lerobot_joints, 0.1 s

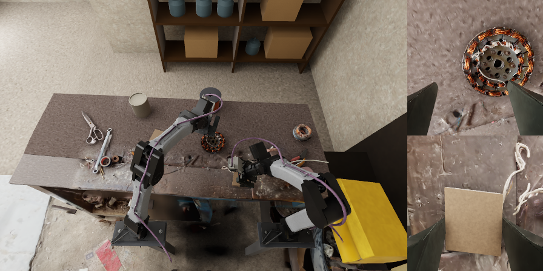R joints 24 87 42 -25 -32 -56, 234 -136 31, 6 61 -79, 100 -9 1, 67. L joints -32 123 108 -41 -7 -11, 451 42 117, 53 -20 -82, -34 -94 1, 87. Camera -141 23 995, 54 2 -84, 1 -100 -2
{"right_j1.pos": 23.6, "right_j2.pos": 86.7, "right_j3.pos": 42.2, "right_j4.pos": -25.0, "right_j5.pos": -32.1, "right_j6.pos": -55.6, "right_grip.pos": 77, "left_j1.pos": -32.1, "left_j2.pos": 123.2, "left_j3.pos": 108.3, "left_j4.pos": -40.7, "left_j5.pos": -6.6, "left_j6.pos": -10.5, "left_grip.pos": 100}

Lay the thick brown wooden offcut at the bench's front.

{"right_j1.pos": 23.4, "right_j2.pos": 85.9, "right_j3.pos": 40.5, "right_j4.pos": -24.8, "right_j5.pos": -34.2, "right_j6.pos": -56.2, "right_grip.pos": 64, "left_j1.pos": -34.0, "left_j2.pos": 129.6, "left_j3.pos": 115.7, "left_j4.pos": -39.0, "left_j5.pos": -7.9, "left_j6.pos": -10.2, "left_grip.pos": 100}
